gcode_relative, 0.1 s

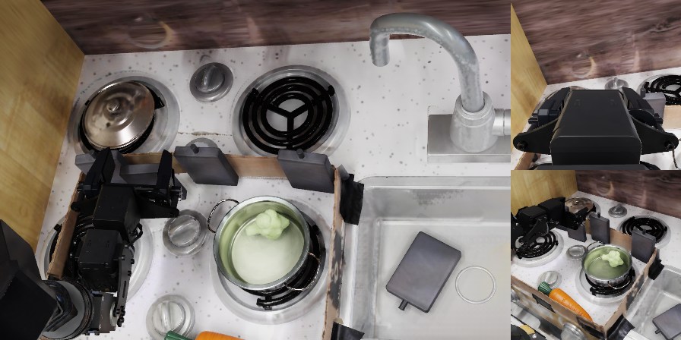R 307 125 89, 97 4 -25, 0 -98 -17, 52. Camera 9 -191 705, 41 28 -87, 9 -96 -26

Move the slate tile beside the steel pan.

G91 G1 X-0.5 Y-2.5 Z1.0 A2.7 B2.7 C-0.6 S53.2
